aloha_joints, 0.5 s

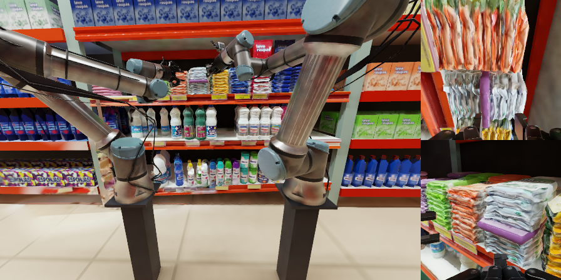R joints 114 -107 114 -166 -76 -185, 416 49 105, 74 59 -34, 62 -78 0, 0. L joints 45 -125 138 -192 -77 90, 419 207 101, 85 -53 0, 0 0 100, 42. Camera -564 2 -49, 97 4 -25, 4 -100 -2
[0.783, -2.184, 2.402, -3.354, -1.338, 1.572, 0.48, 1.987, -1.868, 1.983, -2.897, -1.332, -3.231, 0.00]

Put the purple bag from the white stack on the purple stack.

[0.609, -2.192, 2.428, -3.371, -1.139, 1.571, 0.48, 1.987, -1.868, 1.983, -2.897, -1.332, -3.231, 0.01]
